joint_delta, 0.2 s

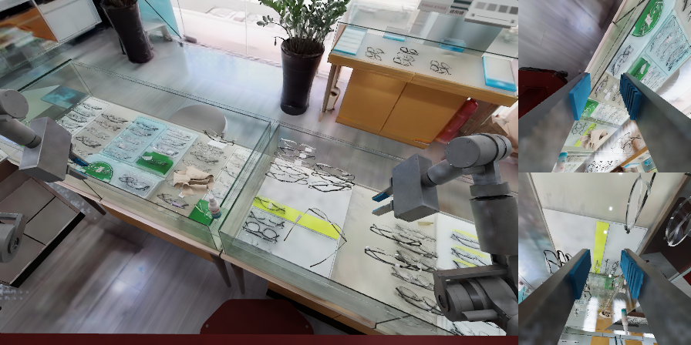R joints 134 -84 79 78 29 -110 -59, 400 -342 85, 13 27 -95, -97 24 -6, 35. L joints -128 -68 100 -67 -27 91 -100, 503 532 104, 22 -6 -97, 96 18 20, 35. Torso joints 348. Base. Head 0 55. Camera 60 0 704, 59 0 -81, 0 -100 1

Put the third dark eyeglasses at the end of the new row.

R536476483425523571429499 L500500500500500500500501 B500500500 E500500
